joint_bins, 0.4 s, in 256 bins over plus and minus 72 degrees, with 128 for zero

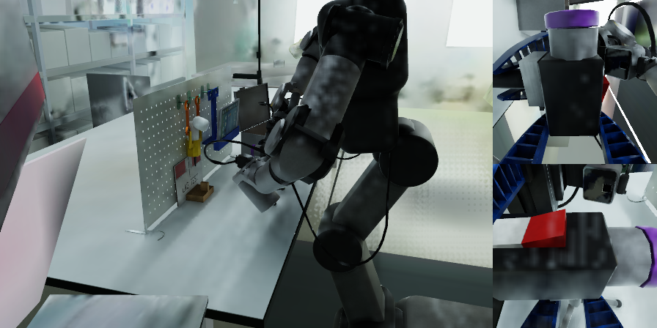R joints -52 -65 97 -97 -2 -27 -53, 249 -63 90, 1 87 -50, 100 -2 -1, 22. L joints -21 41 -62 -84 -23 -50 -46, 200 -55 155, -5 -100 1, 4 1 100, 50. Camera -49 1175 575, 27 -90 -34, -96 -29 0

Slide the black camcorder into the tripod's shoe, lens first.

128 128 128 128 128 128 128 51 127 127 129 130 128 127 128 22
